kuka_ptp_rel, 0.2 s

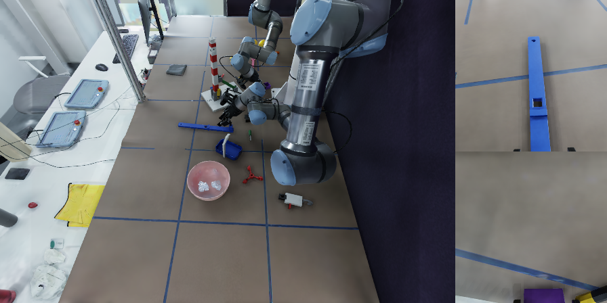R joints 20 -51 92 -121 131 35, 184 -140 28, -58 -28 -77, 43 -90 0, 53. L joints -20 -102 -107 -118 -67 -68, 447 241 75, 62 -6 -79, -11 -99 -2, 48. Camera 360 1117 1016, 3 -58 -82, -100 -4 -2

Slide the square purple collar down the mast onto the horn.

R: PTP_REL {A1 -0.15, A2 -0.10, A3 -0.11, A4 0.33, A5 -0.03, A6 0.19}
R: GRIP(54.1)
L: GRIP(47.8)
